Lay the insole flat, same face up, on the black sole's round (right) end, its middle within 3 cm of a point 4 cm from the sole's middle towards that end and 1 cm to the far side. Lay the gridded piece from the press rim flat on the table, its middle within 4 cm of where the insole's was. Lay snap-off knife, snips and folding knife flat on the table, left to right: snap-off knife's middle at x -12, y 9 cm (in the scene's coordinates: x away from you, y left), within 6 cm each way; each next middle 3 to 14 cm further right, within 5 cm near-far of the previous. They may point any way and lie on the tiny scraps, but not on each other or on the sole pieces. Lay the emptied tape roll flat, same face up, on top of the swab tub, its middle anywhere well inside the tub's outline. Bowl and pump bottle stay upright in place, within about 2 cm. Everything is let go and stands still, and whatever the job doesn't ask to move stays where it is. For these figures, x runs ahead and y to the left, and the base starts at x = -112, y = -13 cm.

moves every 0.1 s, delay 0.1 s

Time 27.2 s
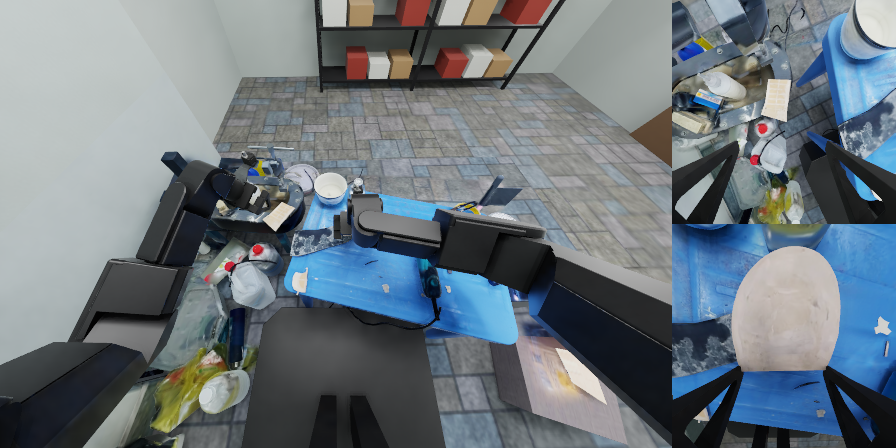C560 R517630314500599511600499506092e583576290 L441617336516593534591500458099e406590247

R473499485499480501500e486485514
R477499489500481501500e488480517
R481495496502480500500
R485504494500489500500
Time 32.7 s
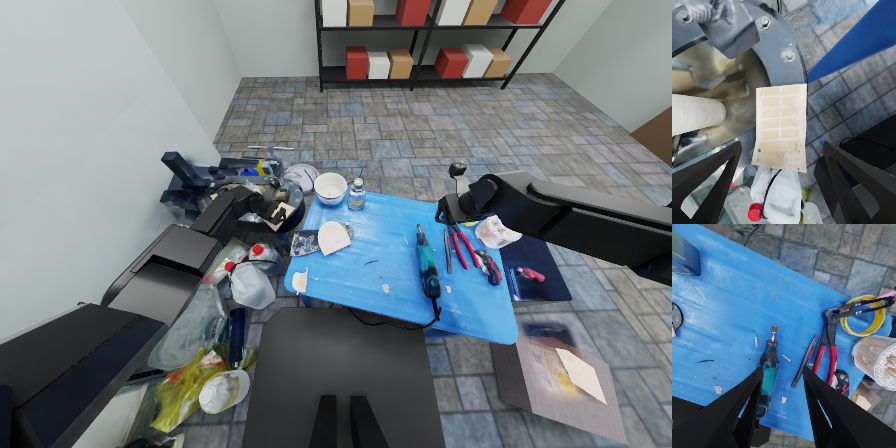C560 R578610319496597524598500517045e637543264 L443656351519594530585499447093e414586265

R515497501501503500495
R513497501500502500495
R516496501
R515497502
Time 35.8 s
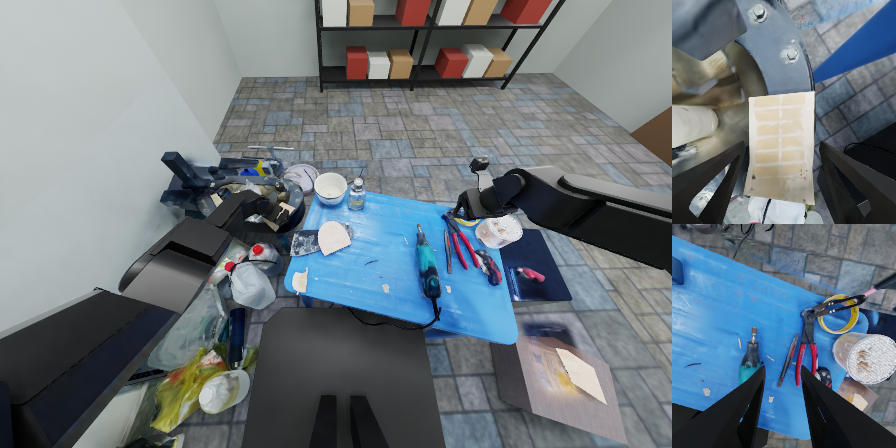C560 R588608320497596526599500513040e641538258 L444664354519593530585500447085e418585272

L498502498499499500490
L499501499499499500490
L501501499500500500490
L501501499500500500490
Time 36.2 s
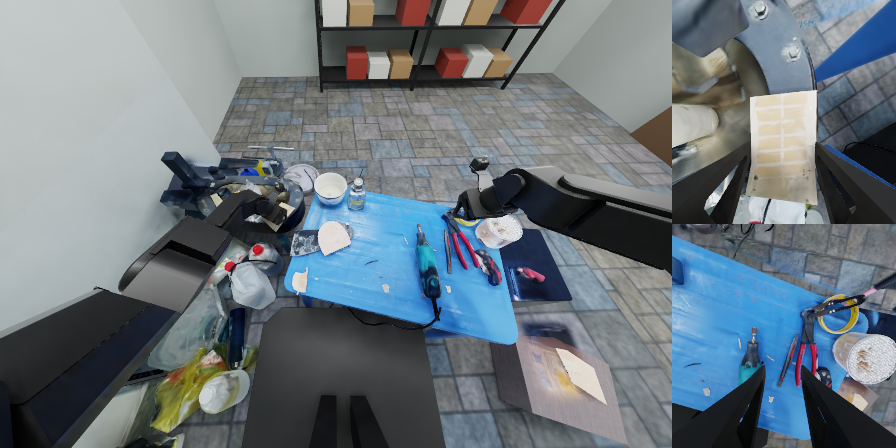C560 R588608320497596526599500513040e641538258 L444664354519594530585500447070e418585272

L500501499500500500495
L500500499500500500495
L498488496500500500495
L496476493500500500505
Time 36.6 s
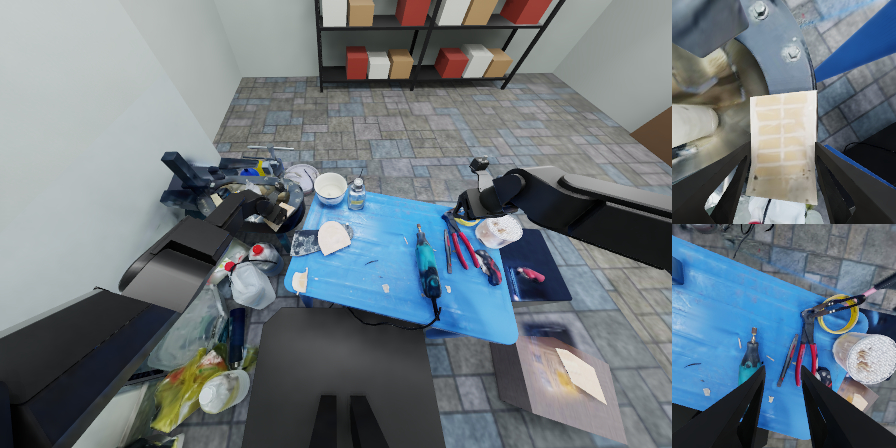C560 R588608320497596526599500513040e641538258 L444664353518594529585500447069e418585271

L492469492
L481466494503499500500
L481464496503499500500
L485464495503499501500
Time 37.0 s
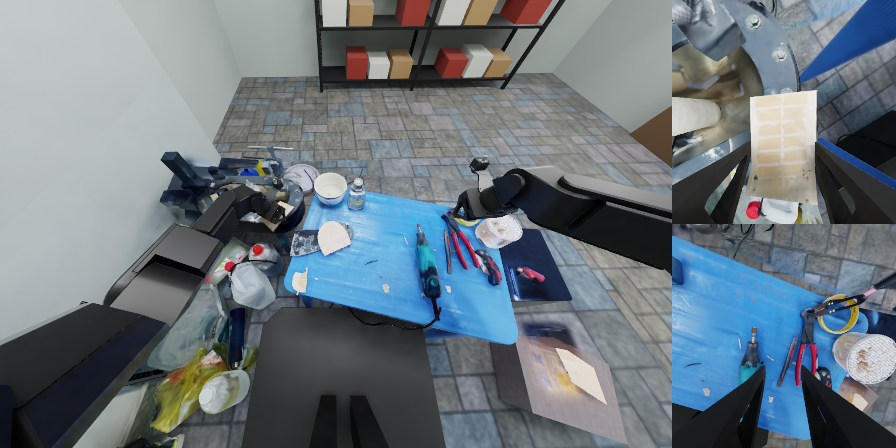C560 R588608320497596526599500513040e641538258 L444654349519594527584498446069e414587265

L489477497503499501500
L492489500
L491496500
L491497500
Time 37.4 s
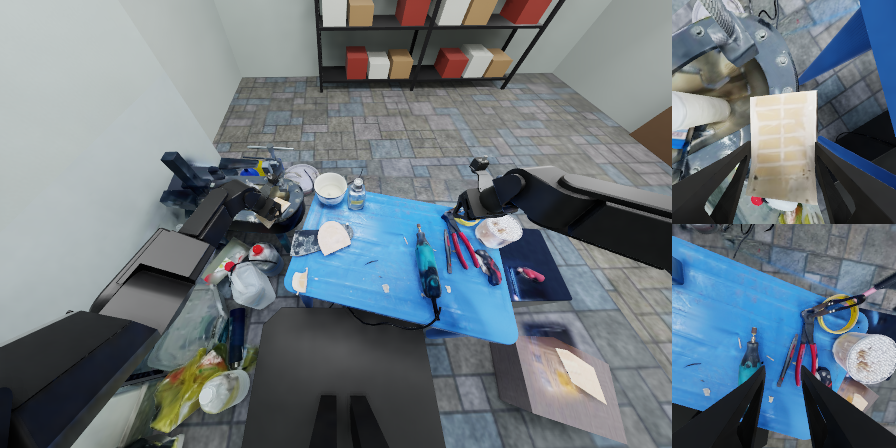C560 R588608320497596526599500513040e641538258 L443648348519594529584500446069e411587262

L491497500
L491497499
L491497499
L494498500
hold
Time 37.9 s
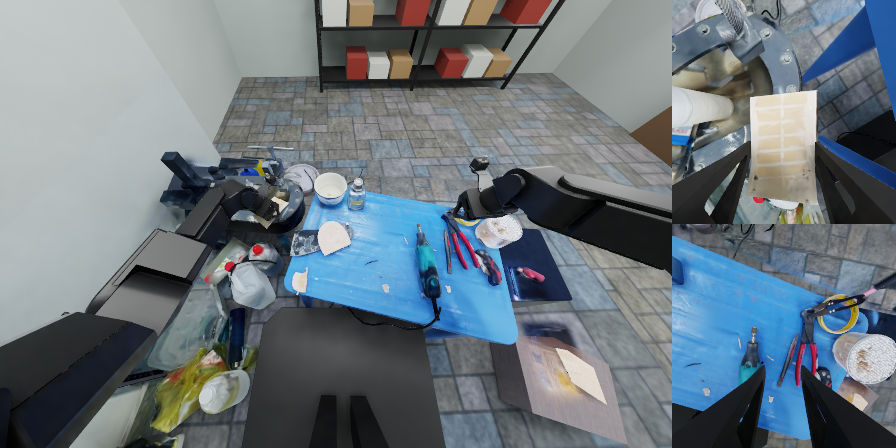C560 R588608320497596526599500513040e641538258 L441647348518594529584500446069e410586261

hold
hold
L498487493
L497475486
L497468483
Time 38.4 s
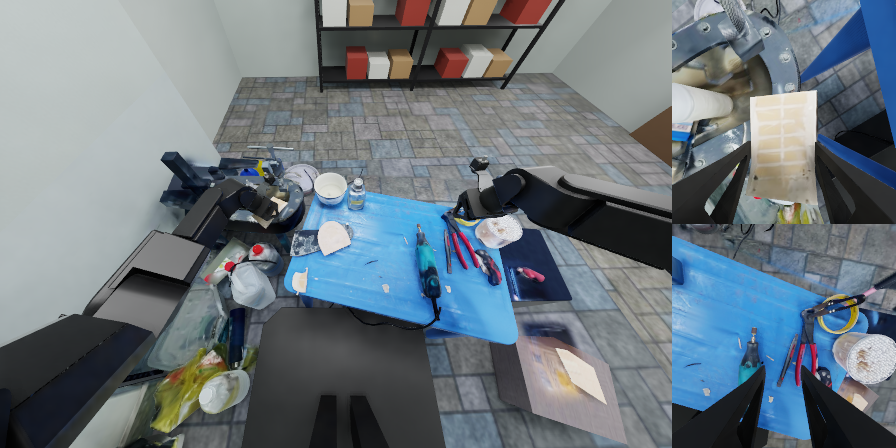C560 R588608320497596526599500513040e641538258 L441644346518594528585499447069e409586259

L500467484
L510469484502502499500
L516472483
L524479483
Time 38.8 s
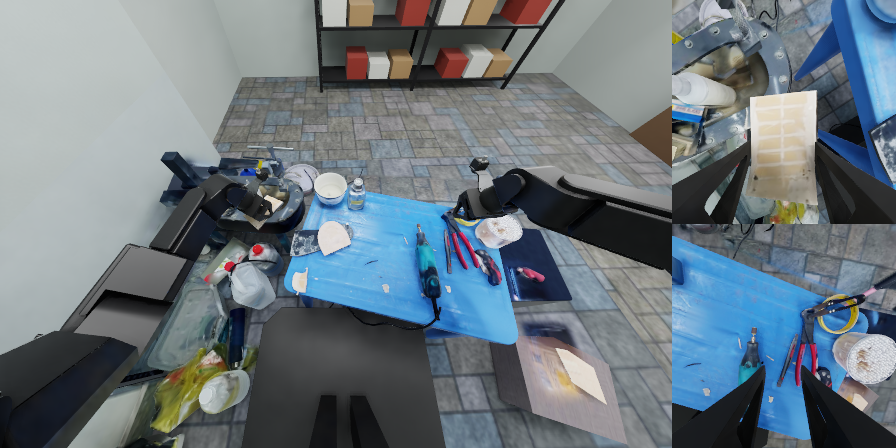C560 R588608320497596526599500513040e641538258 L441633339518594528585499447069e405587252

L531485484502502500500
L537491487502503500500e505504499
L545497488501504498500e508505504
L546500487500505499500
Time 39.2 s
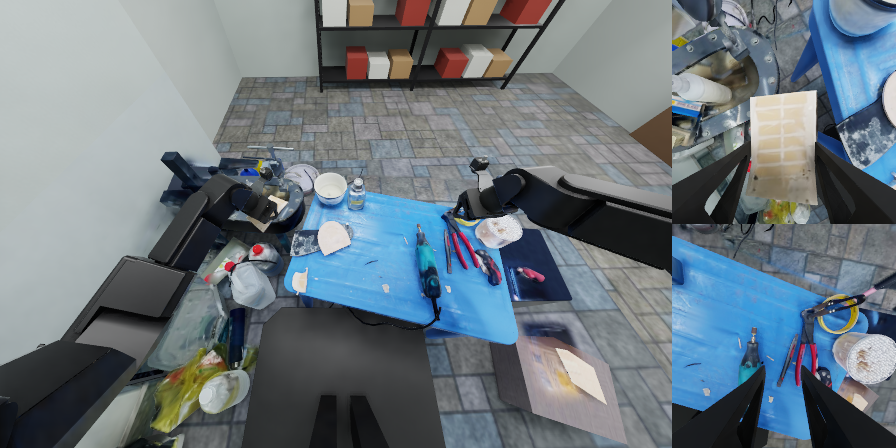C560 R588608320497596526599500513040e641538258 L449627333517594530585501448069e406589248

L544500489501503499500
L548502487500504499500
L548503485499504499500e516508507
L547501488500503498500e514505510
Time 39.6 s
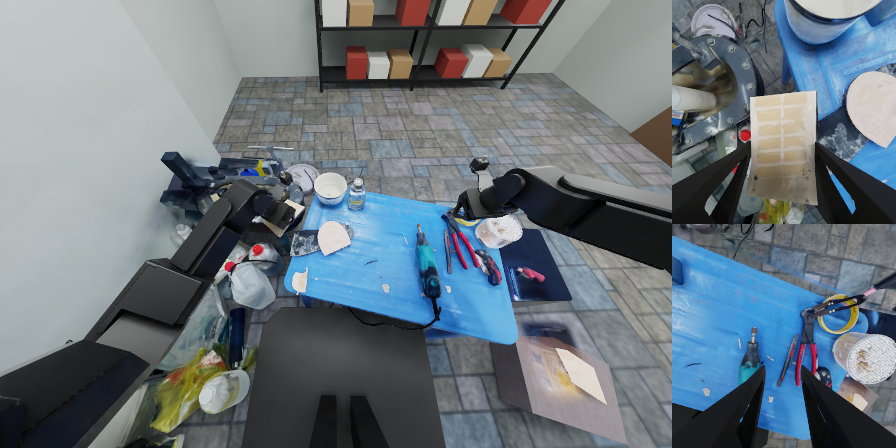C560 R588608320497596526599500513040e641538258 L463627329518594529585500447069e411592249

L544500488501504499500
L545496493502503499500
L548497492501504498500
L549499492500504498500e522506516
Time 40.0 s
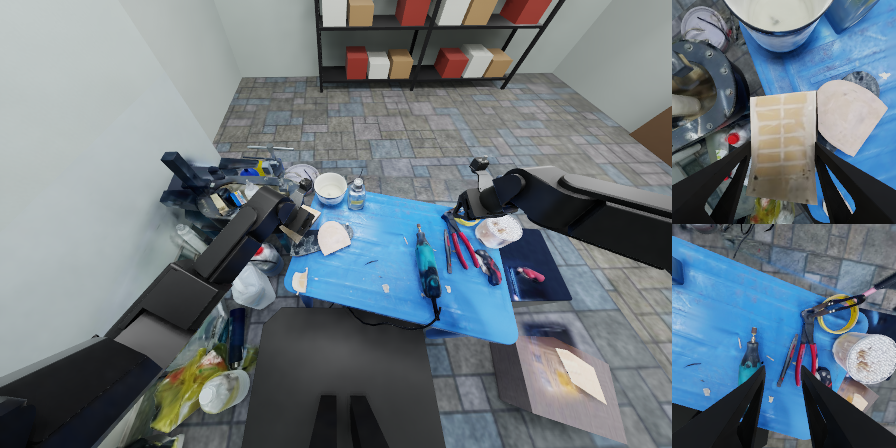C560 R588608320497596526599500513040e641538258 L475628325518594529584501446069e415594251

L546498493e521503518
L545496497501504500500
L547495498501503499500
L547497498
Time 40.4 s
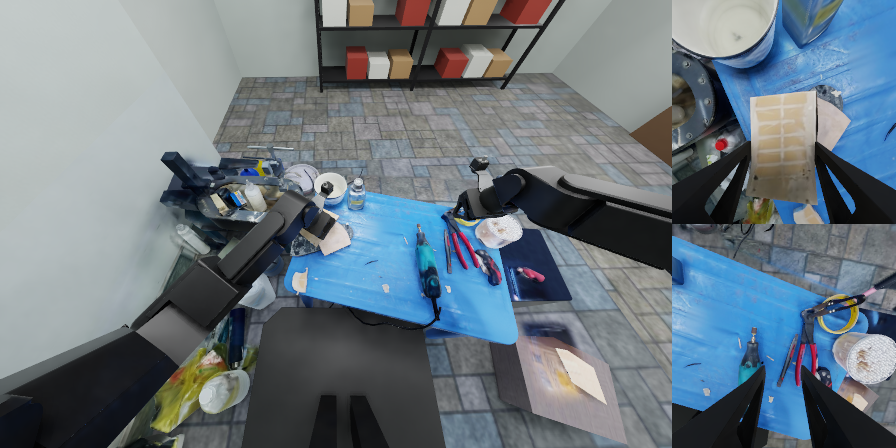C560 R588608320497596526599500513040e641538258 L491628322519594529583500444069e424597256

L545500499e529502520
L543501502e528499522
L543500503501503501500
L544500504
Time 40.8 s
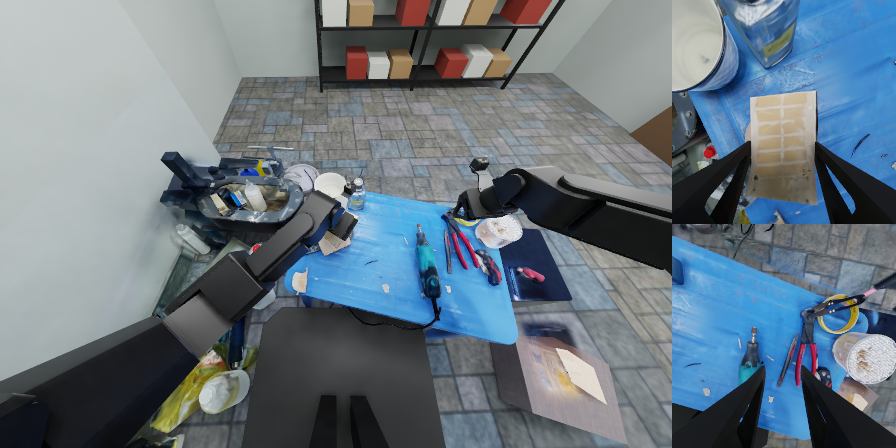C560 R588608320497596526599500513040e641538258 L506627322520594529583500444069e435598262

L545501503
L542500507e533494522
L542500509e532491524
L541500509
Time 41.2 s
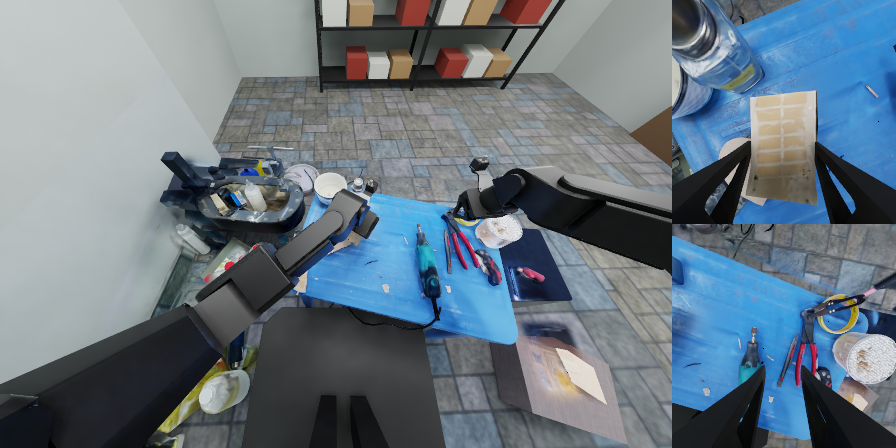C560 R588608320497596526599500513040e641538258 L521627324520593529583500444069e447598268

L543500506
L543502506
L541503509e534486521
L534511512e529484522
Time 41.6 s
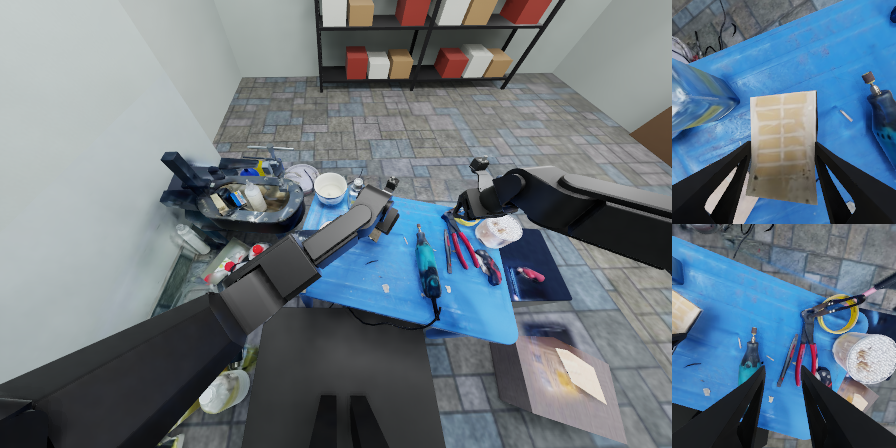C560 R588608320497596526599500513040e641538258 L535628327522593528582498443069e458595273

L526515513
L518515507
L513515504
L510513506e508490511
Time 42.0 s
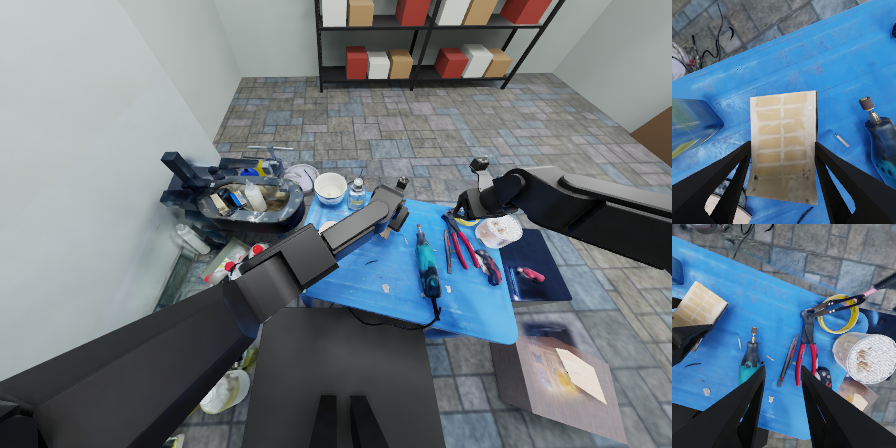C560 R588608320497596526599500513040e641538258 L542632331520593529583499444069e465592278

L507511506e507489512
L504507508502502503500
L504508505
L506508502
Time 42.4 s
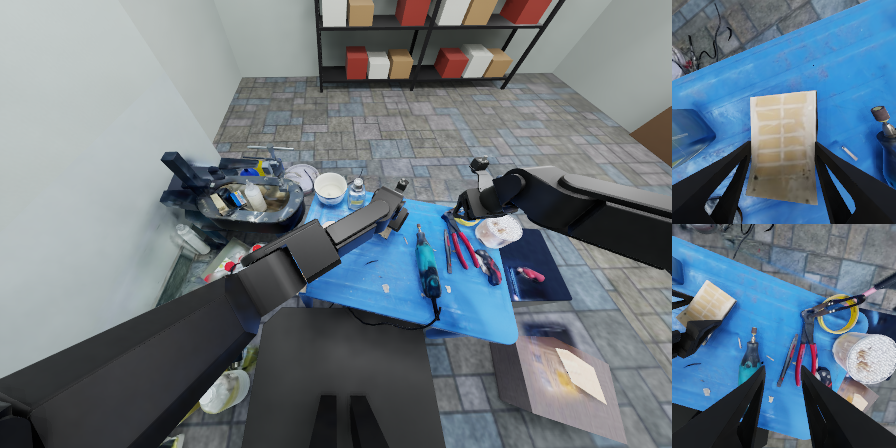C560 R588608320497596526599500513040e641538258 L544637334521593529582499443069e467590281

L508503501
L509501501e506492508
L509502501e506492509
L505504504
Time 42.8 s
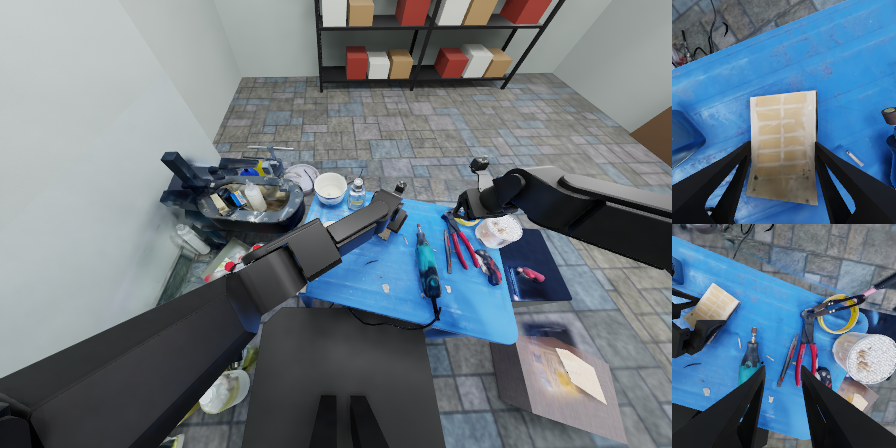C560 R588608320497596526599500513040e641538258 L545640334521594528582498443069e467589282

L503504501
L504502499500501501519
L505501499500501501518
L505501499500501501511
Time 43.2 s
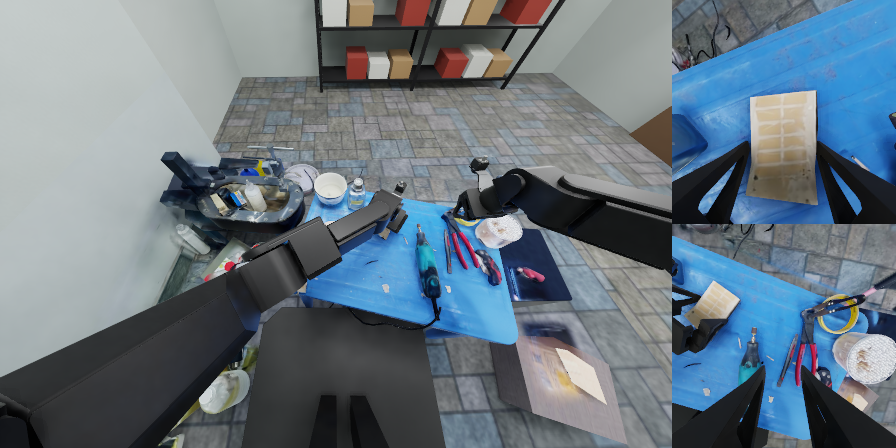C560 R588608320497596526599500513040e641538258 L544641335521593529582499443081e467588283

L506500499
L506499499
L506498499
L505498500
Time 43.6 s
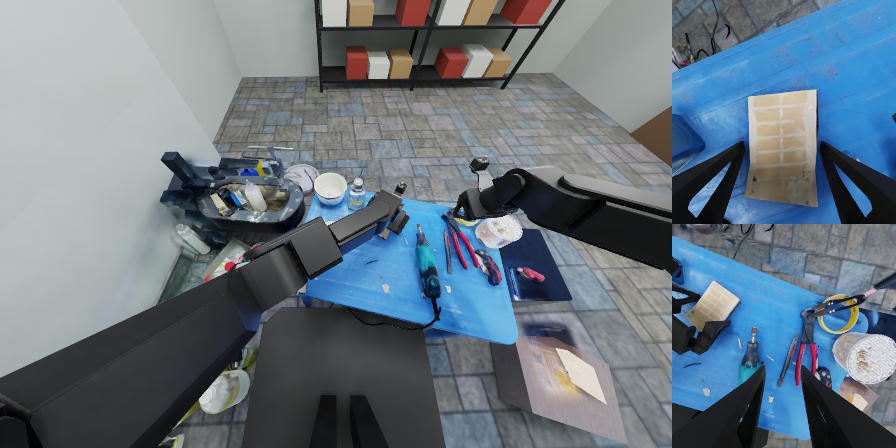C560 R588608320497596526599500513040e641538258 L545641334520594528582500443086e468588283

L502499500
hold
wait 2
R502508489497505500500 L499486500
R503516478494509500500 L498472500
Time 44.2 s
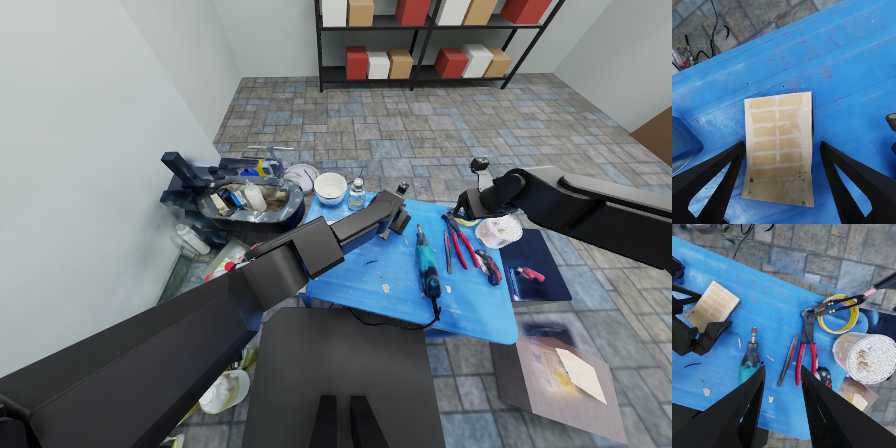C560 R588608320498597526599500511040e641539258 L545641334520594528582500443086e468587283

R500522470492509501495 L494462502
R499520470493509501495 L485463503
R499520471493510501492 L471474503503498500500
R498521473492511501495 L465480502503496499500e464496506
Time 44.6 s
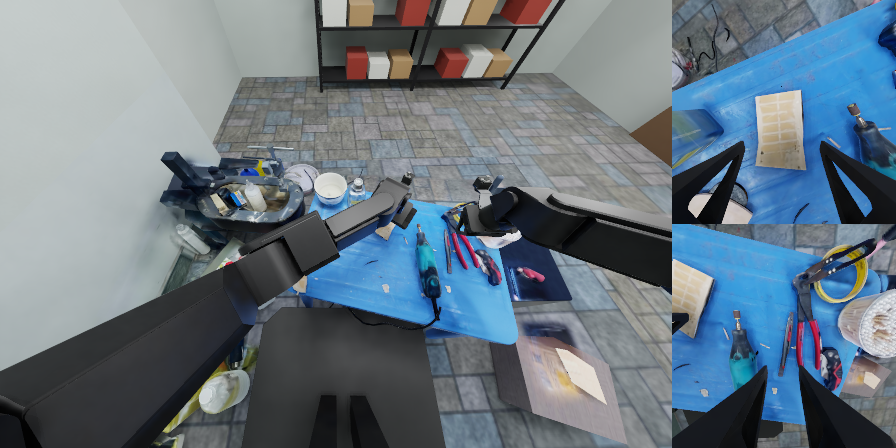C560 R591617309502599516600499495035e641542256 L544629332520594527581499442086e464586285

R498524477493509502495 L463486499502497499500e460496504
R496526481495507502500 L460490499503499501500
R498530486496505501500 L462494497502498499500
R499533493 L462497495502498499500
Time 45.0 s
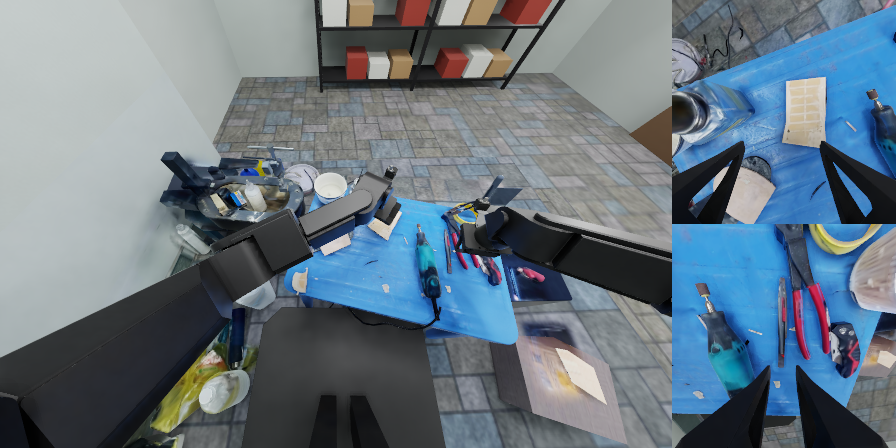C560 R591626300502600508598499483029e640547254 L531623333520593530583500445086e452585286

R499521498 L459500492501497499500
R500509499e498509497 L458500493500496499500e460497491
R499501502e499505497 L459498495501496499500e460493493
R498502502 L459497497503498500500
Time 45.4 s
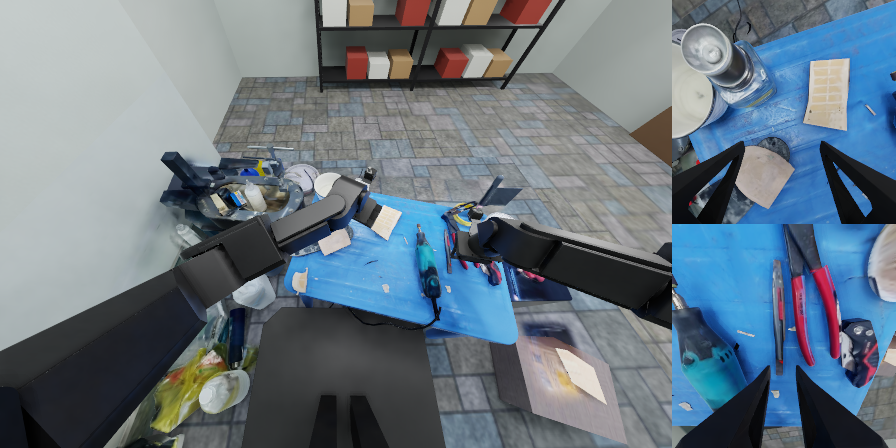C560 R592633298502600507598500481029e639551253 L517623330520593531586499448086e439585283

R497501501 L462496495502498500500
R497501502 L461497493
R498500501 L460499492500497499500
L458498494501496499500
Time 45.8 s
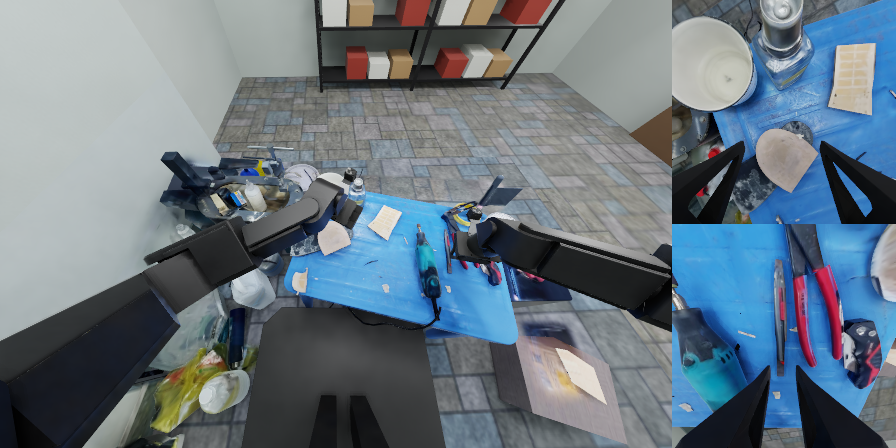C560 R591633299501600507598500481029e639552253 L504622329519592533586501450086e426583279

L459498494501496499500e463488486
L460498493500497499500e464486486
L457497494502498501500
L460496494502497500500
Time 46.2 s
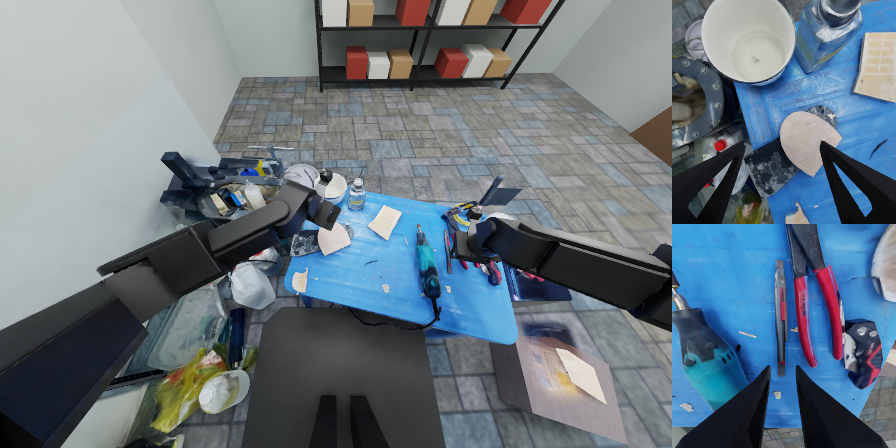C560 R591633299501600507598500481029e639552253 L489622327519592535589500453086e413580274

L461498492500497500500
L460497493500497500500
L459496494501496500500
L458496493502497500500
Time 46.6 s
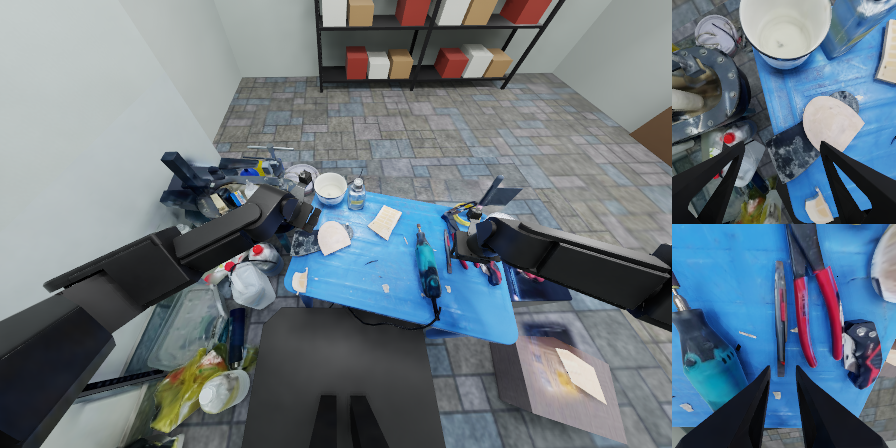C560 R591633299501600507598500481029e639552253 L478621325519591536589499455086e404576268

L473498495
L474497495500497501500
L477496496
L472497495501498500500
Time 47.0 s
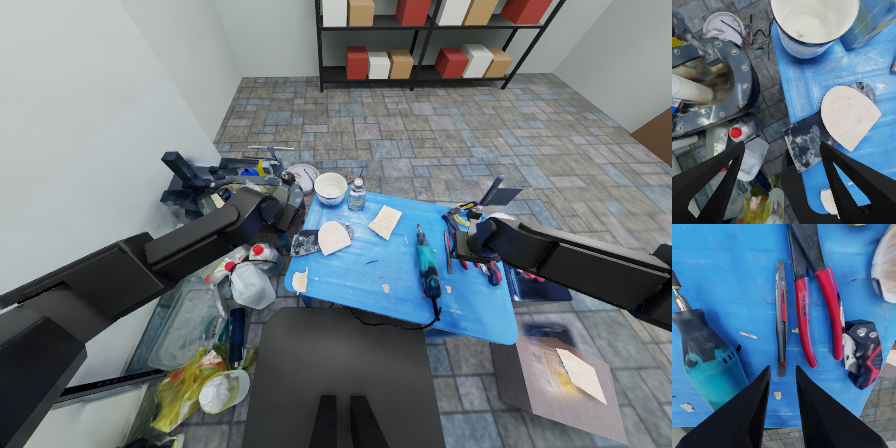C560 R591633299501600507598500481029e639552253 L468621324518591537591499458086e396573262

L478498497
L483498496
L486497496501499500500
L482497496
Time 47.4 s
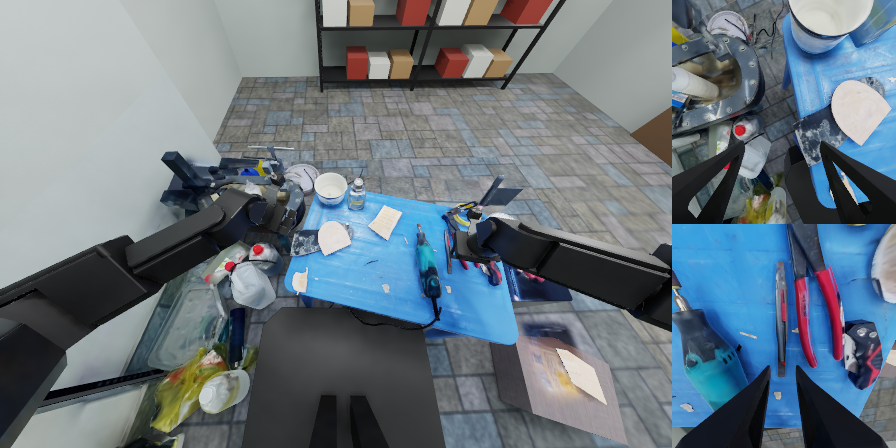C560 R591633299501600507598500481029e639552253 L461621323518591538591499459086e392570259

L483498496
L486498497500498501500
L485498497
L486498496
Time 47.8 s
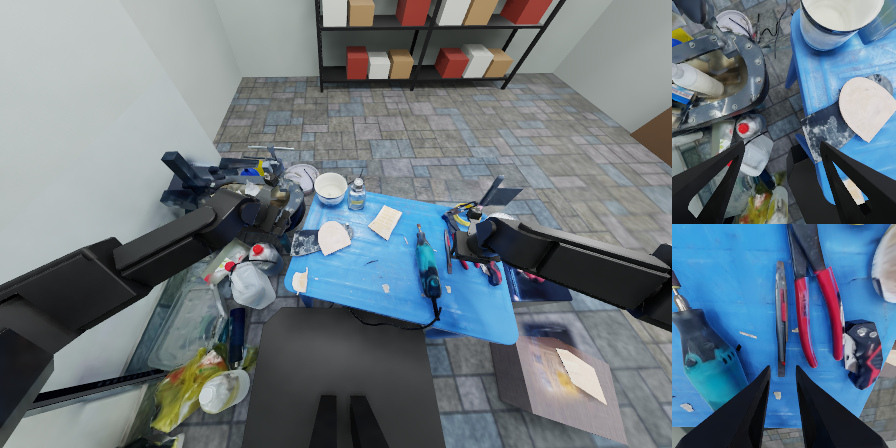C560 R591633299501600507598500481029e639552253 L458621323518591539592499460086e390568257

L485497497
L490497498
L493498498
L494498497
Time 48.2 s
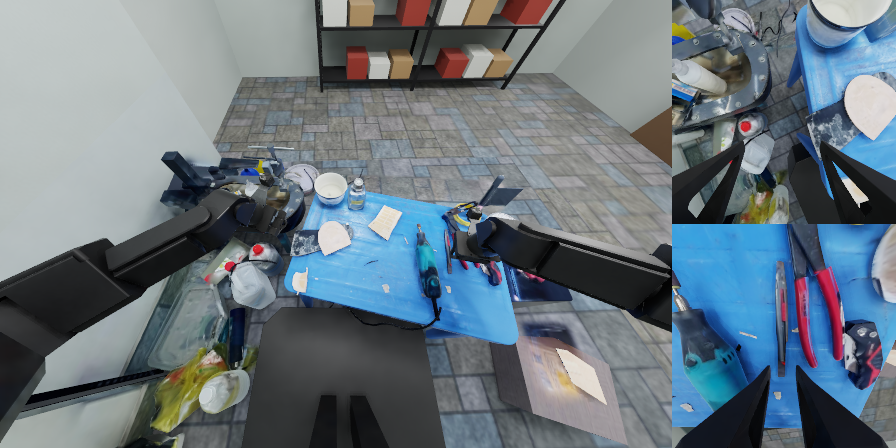C560 R591633299501600507598500481029e639552253 L455621323517591539592500460086e388567255

L494498497
L494498497
L495498499
L498499499
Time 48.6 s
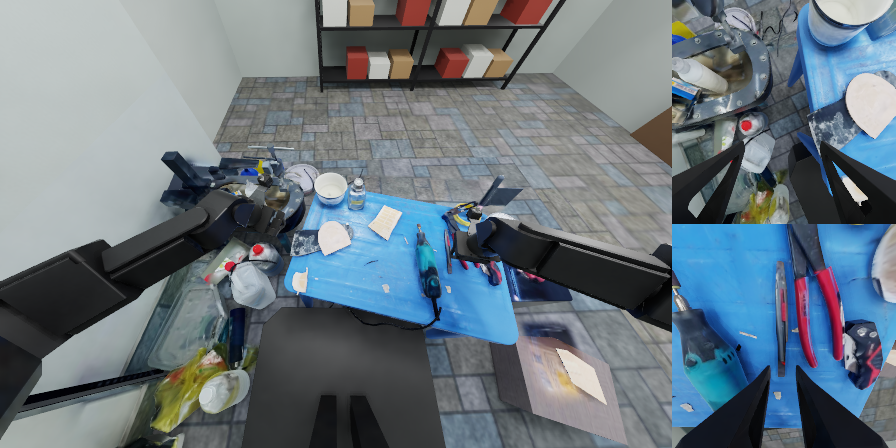C560 R591633299501600507598500481029e639552253 L454620322517591539592500461086e388567255

hold
hold
hold
hold
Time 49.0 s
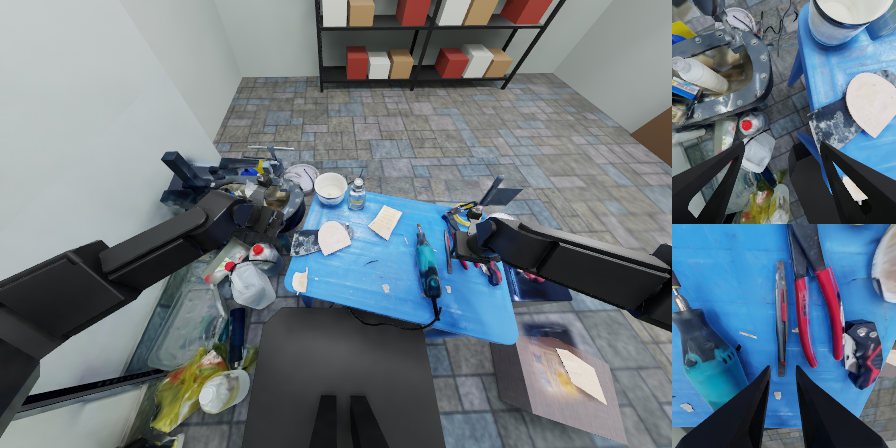C560 R591633299501600507598500481029e639552253 L454620322517591539592500461086e387567254

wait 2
R499510502
R497519504501499500500
R499522503
R502520500
R505514500
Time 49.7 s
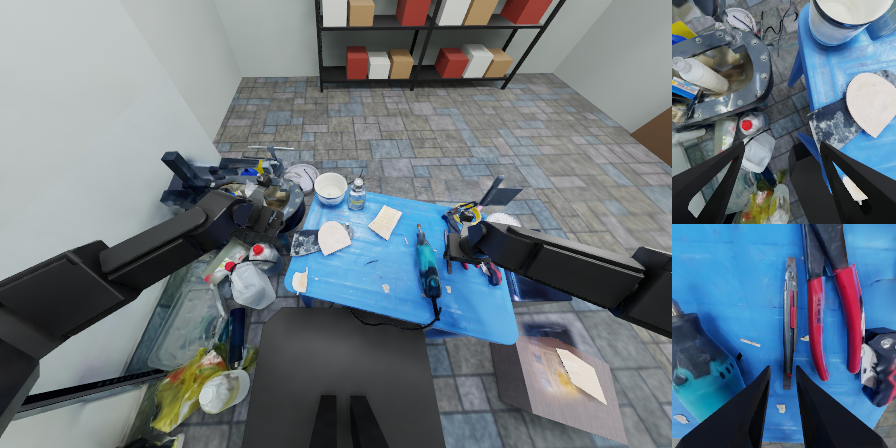C560 R589639300500600508598501482029e637556253 L454620322517591539592500461086e387567254

R503510499
R503506499
R502505499
R502504499499500499495
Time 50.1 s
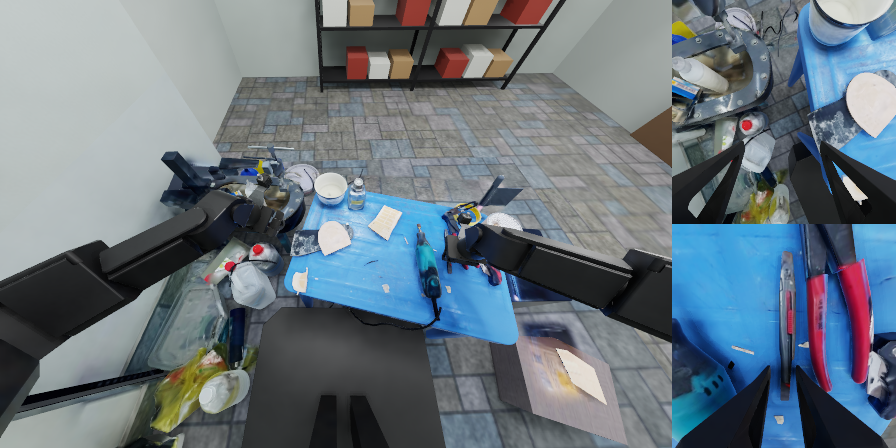C560 R590642300501600508598501482029e636557253 L454620322517591539592500461086e387567254

R501503499499500499495
R501502500500500500490
R500502500500500500490
R499502499499500500490
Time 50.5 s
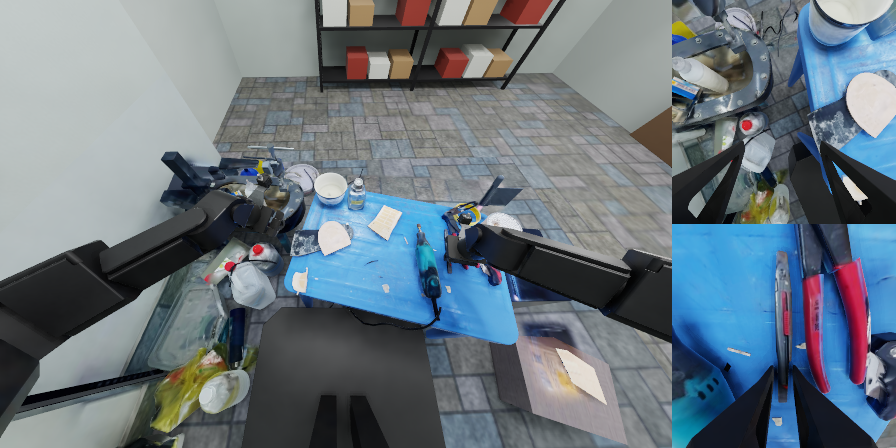C560 R591642300502600507598500481021e636557253 L454620322517591539592500461086e387567254

R498502499499500500492
R498501500500500500493
R498502499500499500493
R498502499499499500495
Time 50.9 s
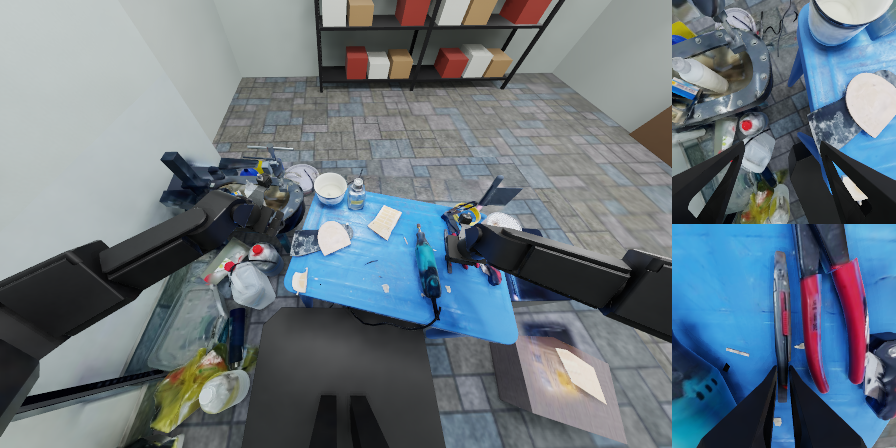C560 R591642300502600507598500481014e636557254 L454620322517591539592500461086e387567254

R498501499499499500505
R498490498
R498478497
R499468498
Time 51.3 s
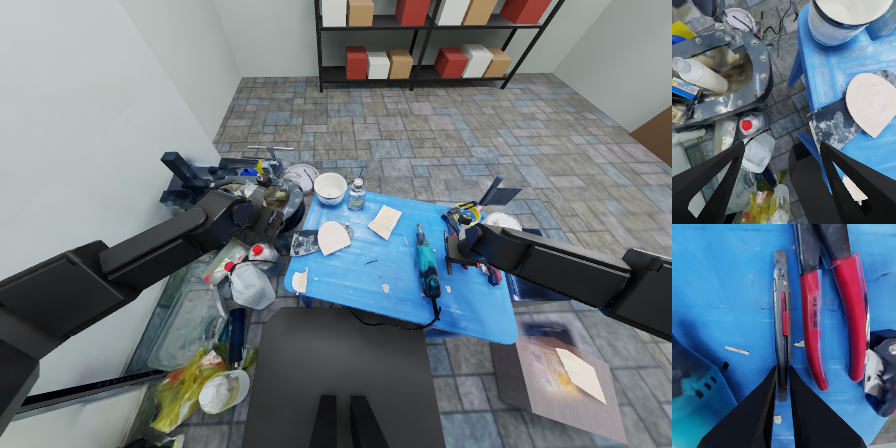C560 R590641299501600505598500481014e636556254 L454620322517591539592500461086e387567254

R503463502
R505476502
R502488502
R502495501
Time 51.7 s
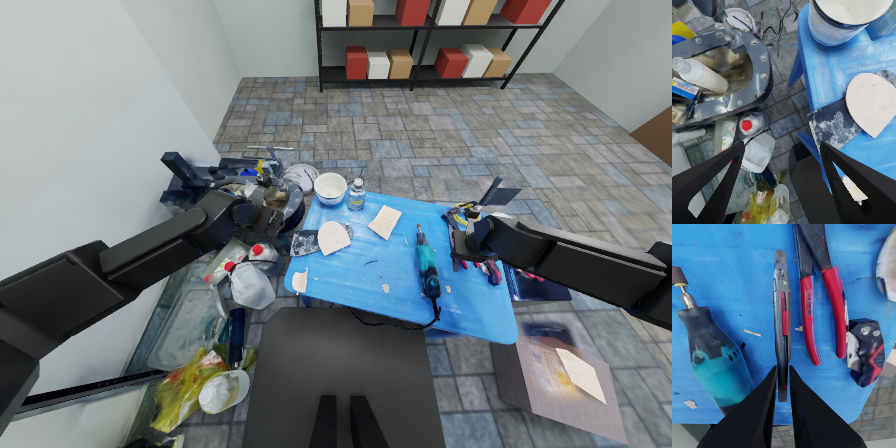C560 R589632299501600506598500482014e638552254 L454620322517591539592500461086e387567254

R503495501
R503496501
R503496501
R504496502
R503497502
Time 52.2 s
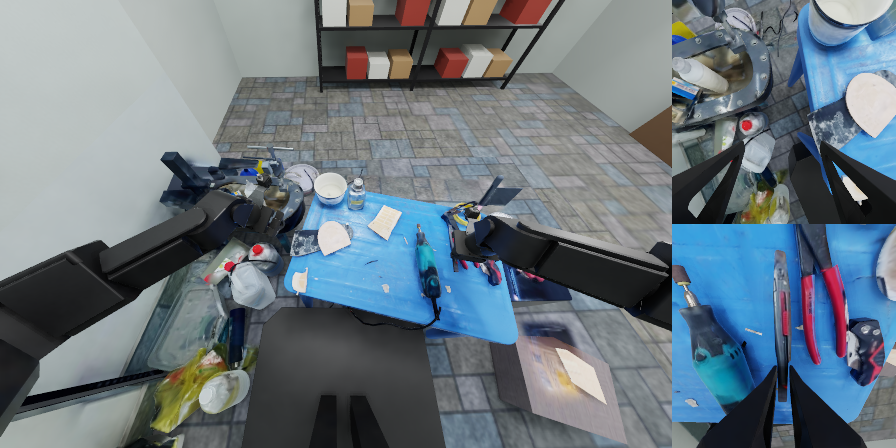C560 R589632299501600506598500482014e639552254 L454620322517591539592500461086e387567254

R502498501
hold
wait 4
R491489498
R483479495
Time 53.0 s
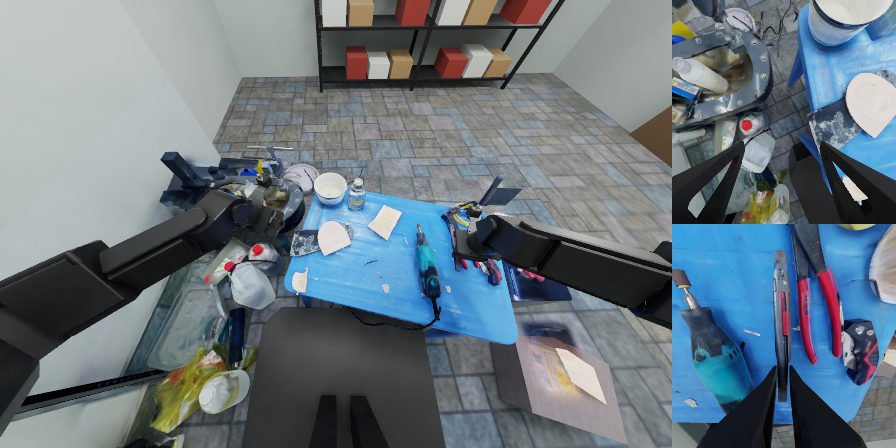C560 R590631299502600506598499481014e639551254 L454620322517591539592500461086e387567254

R469481494501494502500
R463490490501489502500
R458498486499488502500
R457500486499489502500
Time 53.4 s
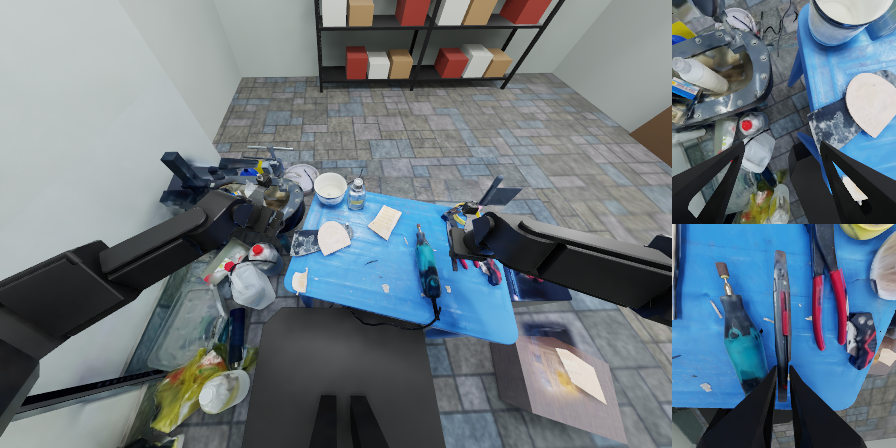C560 R582624296503600508599498487014e637551258 L454620322517591539592500461086e387567254

R458501488499489502500
R459501487499489502500
R461501488499490501500
R461501487499489501500
